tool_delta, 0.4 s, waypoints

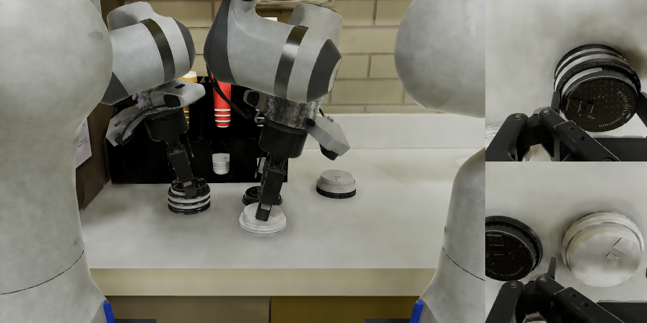R 33 319 642, -24 97 3, -10 1 -99, 87. L -111 312 727, 24 97 6, -25 0 97, 76. Camera 352, 0 34 94, 100 1 0

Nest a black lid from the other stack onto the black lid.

R500495468499500501501 L488494466500501501460
